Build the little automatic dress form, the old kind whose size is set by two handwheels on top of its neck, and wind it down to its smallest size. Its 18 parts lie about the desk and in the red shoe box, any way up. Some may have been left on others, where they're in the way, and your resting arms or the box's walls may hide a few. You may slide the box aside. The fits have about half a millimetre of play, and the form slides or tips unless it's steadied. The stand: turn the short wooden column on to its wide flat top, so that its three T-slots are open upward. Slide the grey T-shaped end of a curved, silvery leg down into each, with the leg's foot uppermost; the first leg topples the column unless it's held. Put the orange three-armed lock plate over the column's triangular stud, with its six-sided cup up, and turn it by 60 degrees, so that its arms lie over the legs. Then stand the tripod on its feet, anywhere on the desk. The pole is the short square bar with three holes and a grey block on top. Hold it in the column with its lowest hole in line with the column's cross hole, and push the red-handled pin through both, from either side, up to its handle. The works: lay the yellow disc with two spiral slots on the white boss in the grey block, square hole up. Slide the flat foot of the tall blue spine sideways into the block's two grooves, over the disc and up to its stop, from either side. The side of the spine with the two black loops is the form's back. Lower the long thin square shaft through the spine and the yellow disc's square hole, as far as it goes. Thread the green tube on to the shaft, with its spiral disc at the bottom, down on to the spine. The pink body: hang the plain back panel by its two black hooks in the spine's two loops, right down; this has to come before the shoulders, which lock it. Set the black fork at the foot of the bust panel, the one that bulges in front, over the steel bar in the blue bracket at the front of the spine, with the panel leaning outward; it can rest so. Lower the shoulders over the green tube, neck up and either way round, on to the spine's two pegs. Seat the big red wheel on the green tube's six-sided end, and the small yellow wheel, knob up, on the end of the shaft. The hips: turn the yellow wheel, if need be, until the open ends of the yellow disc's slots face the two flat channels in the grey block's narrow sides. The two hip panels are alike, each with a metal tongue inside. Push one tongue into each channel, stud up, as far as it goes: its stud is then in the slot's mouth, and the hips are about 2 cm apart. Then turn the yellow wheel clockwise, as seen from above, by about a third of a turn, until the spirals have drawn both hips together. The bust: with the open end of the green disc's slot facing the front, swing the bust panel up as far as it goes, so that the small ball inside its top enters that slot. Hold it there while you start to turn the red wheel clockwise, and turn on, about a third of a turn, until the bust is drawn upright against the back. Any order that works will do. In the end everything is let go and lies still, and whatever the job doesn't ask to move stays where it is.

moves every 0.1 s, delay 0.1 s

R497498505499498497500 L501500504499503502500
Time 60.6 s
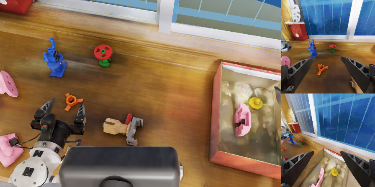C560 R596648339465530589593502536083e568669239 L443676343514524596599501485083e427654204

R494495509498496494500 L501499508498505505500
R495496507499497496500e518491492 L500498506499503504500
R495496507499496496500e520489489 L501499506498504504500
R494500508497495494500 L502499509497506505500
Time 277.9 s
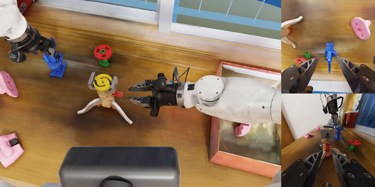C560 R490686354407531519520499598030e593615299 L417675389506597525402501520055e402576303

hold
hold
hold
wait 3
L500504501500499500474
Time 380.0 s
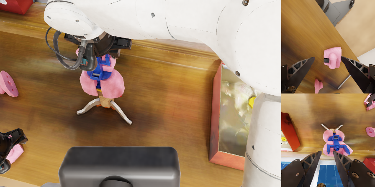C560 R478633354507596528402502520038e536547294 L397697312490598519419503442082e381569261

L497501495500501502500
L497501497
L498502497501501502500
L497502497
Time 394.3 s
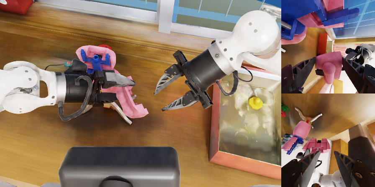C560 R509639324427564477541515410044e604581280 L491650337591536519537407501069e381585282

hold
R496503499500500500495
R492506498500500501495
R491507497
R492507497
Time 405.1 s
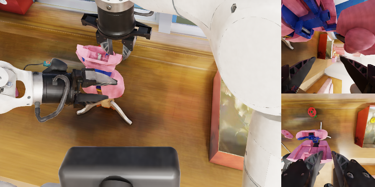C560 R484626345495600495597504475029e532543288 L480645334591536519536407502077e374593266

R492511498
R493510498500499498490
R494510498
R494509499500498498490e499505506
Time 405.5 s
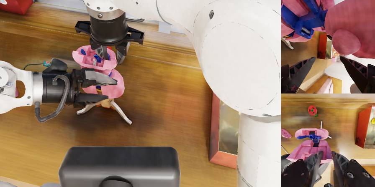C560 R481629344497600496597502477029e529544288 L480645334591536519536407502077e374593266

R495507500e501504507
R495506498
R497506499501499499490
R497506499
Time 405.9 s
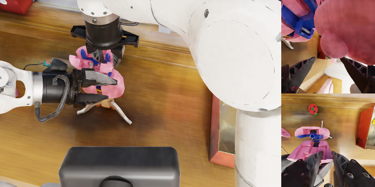C560 R479632344498600496598501479029e528546290 L480645334591536519536407502077e374593266

R497506499
R498504500
R499504501500500498490
R499504502e503505508
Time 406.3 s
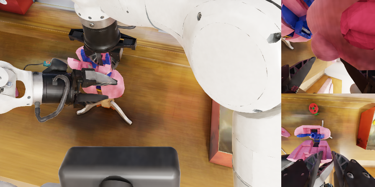C560 R478633344499600497598500479029e527546290 L480645334591536519536407502077e374593266

R499505501e505505509
R499505501
R500505502
R500505502
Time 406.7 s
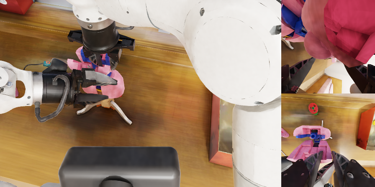C560 R477635344500600496598499479029e528548292 L480645334591536519536407502077e374593266

R500505502500499499490
R500505502
R500506502
R500506502
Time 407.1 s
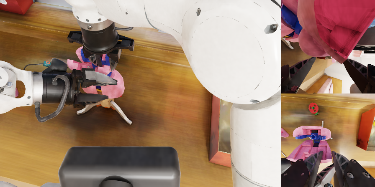C560 R477636345500600496598499480029e527549293 L480645334591536519536407502077e374593266

R500505503e503505507
R500504502e504504507
R499502500
hold
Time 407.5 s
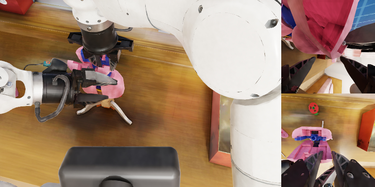C560 R476637345501600496598499480029e528550295 L480645334591536519536407502077e374593266

hold
R501501501
R501501501
hold
hold
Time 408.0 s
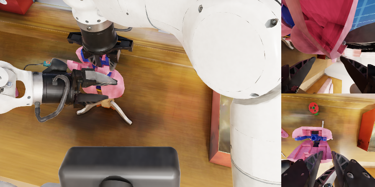C560 R476637345501600496598499480029e528550295 L480645334591536519536407502077e374594265

hold
L494498498
L488495495
L479493492
L473490489
L470497493502498503478
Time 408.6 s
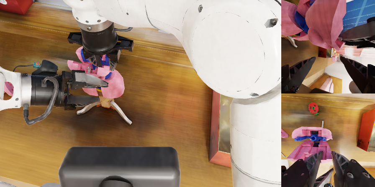C560 R476638345501600496598498480029e528550295 L473644331591537519537407503077e372607256

L468506497504496507478
L470511497503496507488
L471513498502496507500e505507478
L469516499502495509500e504501479
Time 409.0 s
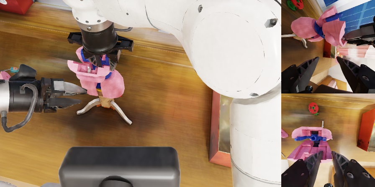C560 R476638345501600496598498480029e528550295 L460646330587544525545411500056e376625242

L468517498502495510500
L468517497502496510500
L468517498503496509500
L467517499503495509500
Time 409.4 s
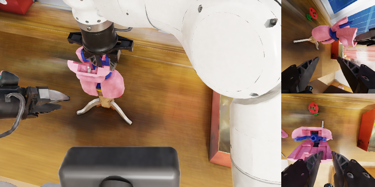C560 R476638345501600496598498480029e528550295 L447653329578554532557418500056e378626234

L467517499502495509500e500483482
L468517497501495509500
L468518497501495510500
L467517498502495509500
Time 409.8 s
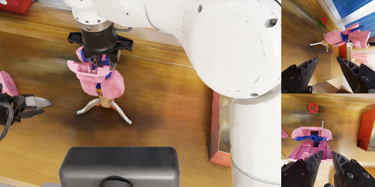C560 R476638345501600496598498480029e528550295 L433660329567563540568427502056e379623227

L467516498502496509500
L467517497502495509500
L468517498502495509500
L468517498502495509500e504492489
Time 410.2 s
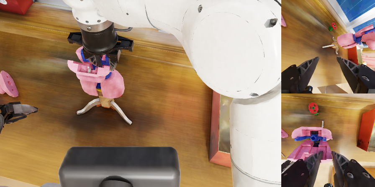C560 R476638345501600496598498480029e528550295 L420667328555570546577437504056e381621221

L468516498502495509500e502488489
L467517497502495509500
L467517497502495509500
L468517497502495509500e501486493
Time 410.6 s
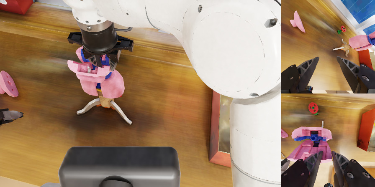C560 R476638345501600496598498480029e528550295 L406674328541574552585448507056e383619217

L468516498502496509500e498480495
L467518496501496510500
L467517497502495509500
L468517497502495508500e500490497
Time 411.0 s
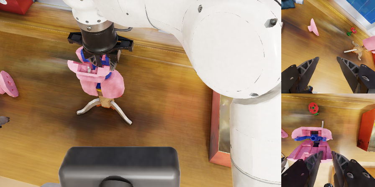C560 R476638345501600496598498480029e528550295 L393681327527577558591460511056e383614215

L467518497502495509500e499489499
L468518497502496510500
L468518496502496509500
L467517496502495509500
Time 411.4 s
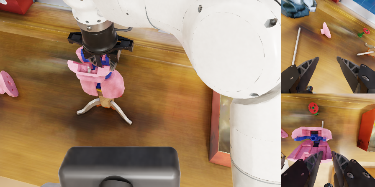C560 R476638345501600496598498480029e528550295 L379687327512577563595472515056e383612214

L467517496502495509500
L467517496502495509500
L466517497502495509500
L469516498501495509500
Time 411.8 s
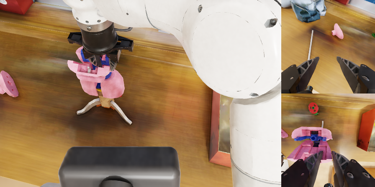C560 R476638345501600496598498480029e528550295 L366694326498575566597484521056e383613214

L480511498500497506500
L485508499501498504500
L484508500502498505500
L484508499501498505500
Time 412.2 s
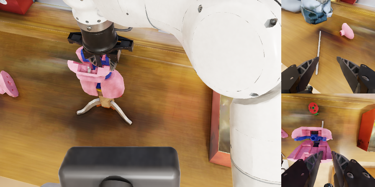C560 R476638345501600496598498480029e528550295 L357698326488573567597492525056e382614215

L487507499500498503500
L489505499500498503500
L491504499500499503500
L492504500500499502500
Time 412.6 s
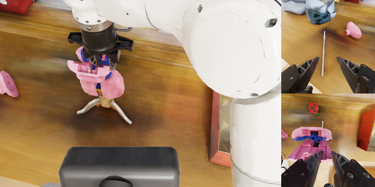C560 R476638345501600496598498480029e528550295 L352701325483572568596497527056e382615216

L492504500501499502500
L492504500
L493504499500499502500
L496501500
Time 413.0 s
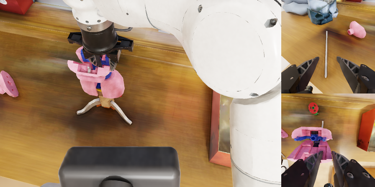C560 R476638345501600496598498480029e528550295 L349702325481571568596499528056e382615217

hold
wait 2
R500502500
R500503501500500501490
R500504502500500502490
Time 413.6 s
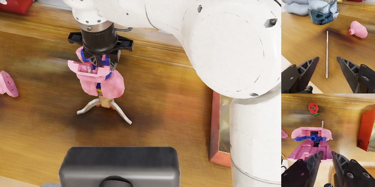C560 R476638346501600497598498480029e528550295 L349702325480570568596500529056e382615217

R500503501
R501503501
R500503501
R500503501
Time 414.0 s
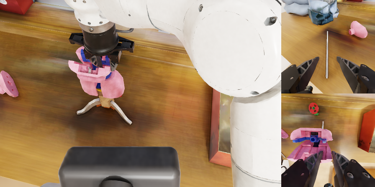C560 R477639346500600497598500480029e528550296 L349702325480570568596500529056e381615217

Re505502504
Re505502504
hold
hold
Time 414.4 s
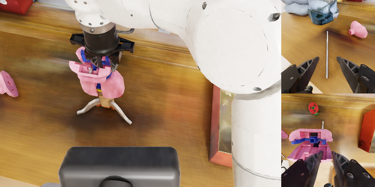C560 R477640346500600497598500480029e529551297 L349702325480570568596500529056e381615217

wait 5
R500501500
R501502501
R501503501500500501490
R500504502
R501504502
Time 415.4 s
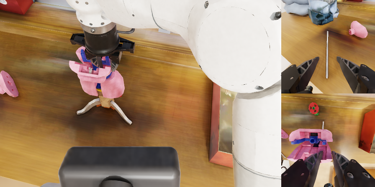C560 R477641347499600497598501480029e530551297 L349702325480570568596500529056e381615217

R500504502
R500504502
R500503501e505503504
R500503501e505503505
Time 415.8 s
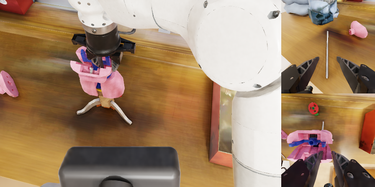C560 R477642348499600497598501480029e530552298 L349702325480570568596500529056e381615217

R499503500
R500504501
R500504502
R500504502
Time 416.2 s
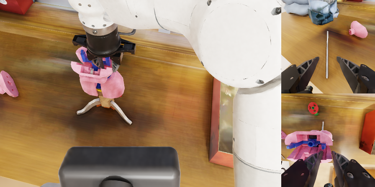C560 R477643348499600497598501480029e531553300 L349702325480570568596500529056e381615217

R500503501
R500502500
R500502500
R500502500
R500502499
R501502499
R501502499
R500502499
R500500500
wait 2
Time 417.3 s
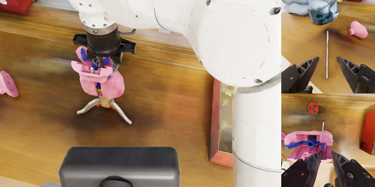C560 R477643349498600497598501480029e531554300 L349702325480570568596500529056e381615217

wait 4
R500500500500500500518
R500500500500500500518
R500500500500500500515
hold
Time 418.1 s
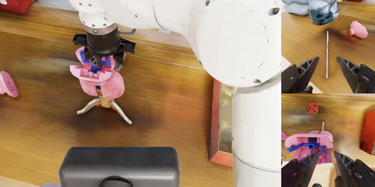C560 R477643349499600497598501480044e531554300 L349702325480570568596500529056e381615217

hold
hold
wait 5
L499504502500500500472
L498507503500500500472
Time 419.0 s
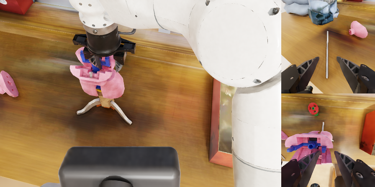C560 R477643349499600497598501480045e531554300 L349703325480570568596500529050e381615218

L497511505500500499484
L496513506
L497509505
L498507505
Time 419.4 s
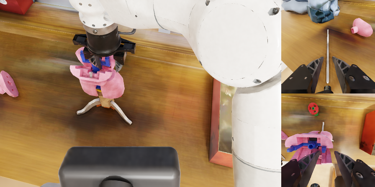C560 R477643349499600497598501480045e531554300 L347707327480571568596500529028e379616222

L499507507
L499507506
L498506505
L498505504
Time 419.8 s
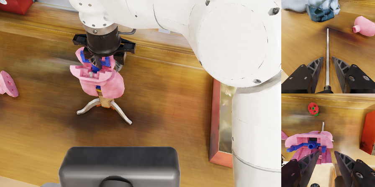C560 R477643349498600497598501480045e531554300 L347710329480571568596499528028e378617225

L499504504
L499505504
L499504505
L499502503
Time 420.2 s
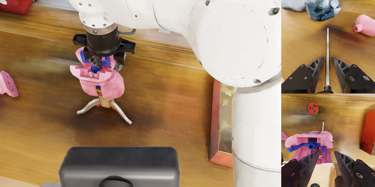C560 R477643349498600497598501480045e531554300 L346712331480571568596499528028e377617228

hold
L500501500501500500472
L500500501501500500472
L501500500500500500487
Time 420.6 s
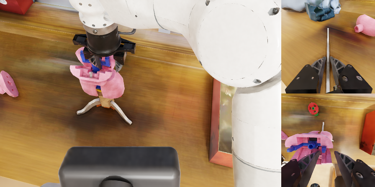C560 R477643349498600497598501480045e531554300 L346712332480570568596500529010e377618228

L501500500500500500495
L501500500500500500495
L501500500500500500495
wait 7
R500493500 L500493500
R500486500 L500486500
R500473501500500503500 L506473511500504503495
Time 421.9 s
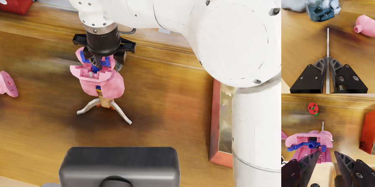C560 R477642348499600496598500480045e531553300 L346710331480570568596500529006e377617228

R502464502499501505500 L513464521499508506494
R502474503500501505500 L513471521499508505495
R501489502500501505500 L510485514499505503495
R502497499499500505500 L507492510499504503495
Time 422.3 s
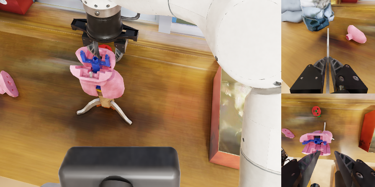C560 R477632349493600495598506479045e535551298 L350699337481570568598506520006e377615227

R503496500499500505500e505495496 L507491512500504503494
R503496500499501504500e504495496 L507490512499504503494
R504496501499501503500 L507490511499504503494
R503496500499501505500 L507490512500504503494
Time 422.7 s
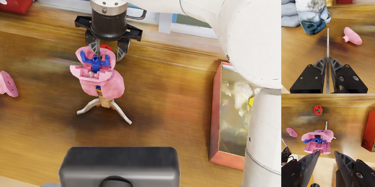C560 R478631349486599494597512479045e538550297 L352696341482571568598511515006e376614229

R502497500499501505500 L507492510499504503494
R503497500499501504500 L507491510499505503494
R503496500499501505500 L507490511500505503494
R503496500498500505500 L508491511500504503494
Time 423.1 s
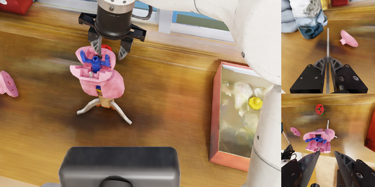C560 R479629348479598492596518478045e542549297 L354692345482571569598516509007e375613231

R504496501499500505500 L509491511499504503494
R503497501499501505500 L508490511499505503494
R503497500498501505500 L508490511499505503494
R503497500498501505500 L508491510499504503494
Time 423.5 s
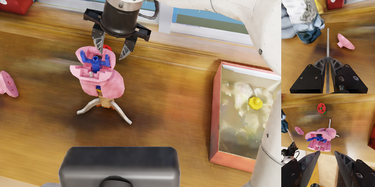C560 R480628348472596490594525477045e546549297 L357689349483571569598520503007e375612233

R502499500499501503500 L507493508500503502494
R502499499499501504500 L506493508500504502494
R503497499499501505500e515504503 L507491509499505503494
R504496500499501505500 L509490511499505504494
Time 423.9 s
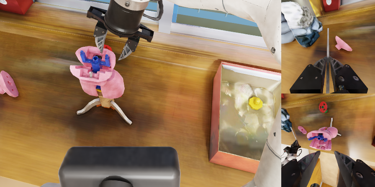C560 R480627348466594489592530475045e550550297 L360686352484571569597524498007e374611235

R502497499498500505500 L510490510500505504494
R502497500498500505500 L509490510500505503494
R502497500498501506500 L508491510499505503494
R502497499498501506500 L508491509499504503494
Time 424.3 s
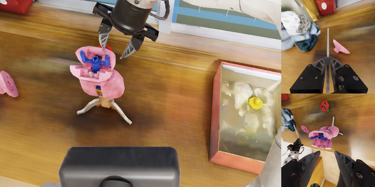C560 R481625348459591488589536474045e555551297 L363682356485571569595530491007e374611237

R503498499498501505500 L509491509499504503494
R503497500498501505500e517508503 L509490510499505503494
R503497500498501506500e518510504 L510490510500506503494
R502497499498500506500 L509490509500505504494
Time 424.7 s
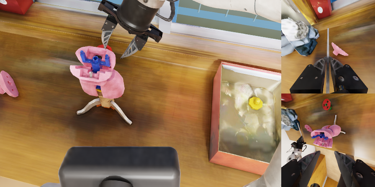C560 R482623348452587486586543472045e560553298 L366678359485571569593534485007e373610240

R502497499499500506500 L510491509499505504494
R503497499499501506500 L510490510499506503494
R503498499498501504500 L507492508499504502494
R503498500498500504500e513510503 L506492507500504503494
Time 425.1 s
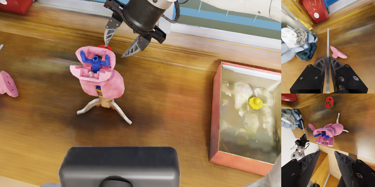C560 R483622348445582485582549471045e566555298 L369675362487571569590538478007e372609242

R503497500498500505500e516512503 L508491508500505504494
R503496500498501506500 L510490509499505504494
R503497500499501506500 L510490509499505503494
R503497500499501506500 L510490509499506503494
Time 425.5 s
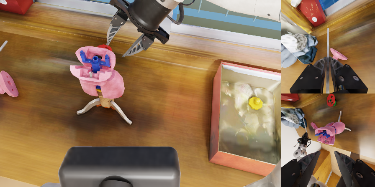C560 R484620348439578483578554469045e571559299 L372671365487571569586543472007e372608245

R503497499498501506500 L510490509499506504494
R502498499498501504500e512511502 L507492507500503503494
R502498500498501504500e513513503 L507492506500503502494
R502497499499500506500 L508491507500505503494
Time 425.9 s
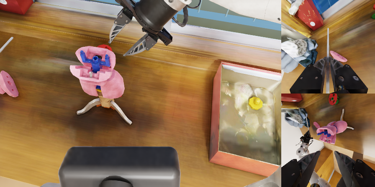C560 R485619348434573483573559467045e575562298 L375668368488571569582547466007e372607247

R503497499499500506500 L510489509500506504494
R503496499498501506500 L510490508499506504494
R502496500498501506500 L511489509499506504494
R503496500498501506500e513515501 L510489509500505504494
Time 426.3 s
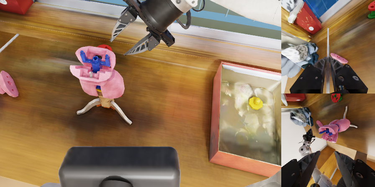C560 R486617347428567482568565465045e579565298 L378664371489571569576551460007e372607249

R501498499499500504500e511514502 L509489508500505503494
R501500500 L510490507499505503494
L509489508500505504494
L510489508500506504494
